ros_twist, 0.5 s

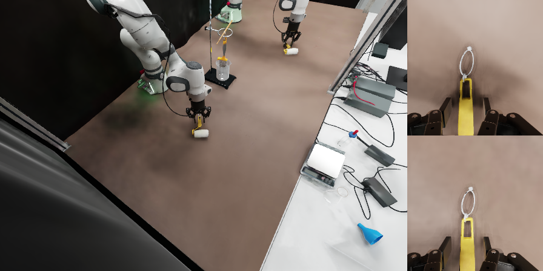R 414 -635 18, 7 -10 -99, 81 59 -1, 48. L 578 336 15, 6 -10 -99, 83 55 -1, 48. Camera 844 -1138 868, -35 42 -84, 83 56 -6

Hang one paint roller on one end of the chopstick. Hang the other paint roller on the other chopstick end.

right_twist: {linear: {x: 0.002, y: -0.001, z: 0.000}, angular: {x: 0.00, y: 0.00, z: 0.00}}
right_gripper: {position: 0.044}
left_twist: {linear: {x: 0.001, y: -0.001, z: -0.002}, angular: {x: 0.00, y: 0.00, z: 0.00}}
left_gripper: {position: 0.044}
